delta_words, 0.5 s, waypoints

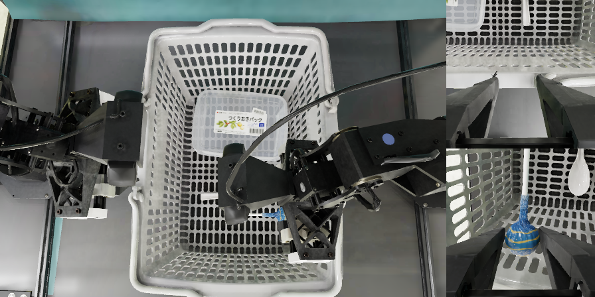R 75 502 22, -18 96 -20, -2 20 98, 24. L -145 466 88, 36 93 0, 0 0 -100, 32. Camera 795, -3 97 24, 100 3 0

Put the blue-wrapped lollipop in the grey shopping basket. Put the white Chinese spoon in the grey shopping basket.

R left 39 down 65 near 11 tipnear 1 tipright 5 close 24 L left 26 up 2 near 1 tipright 2 open 1
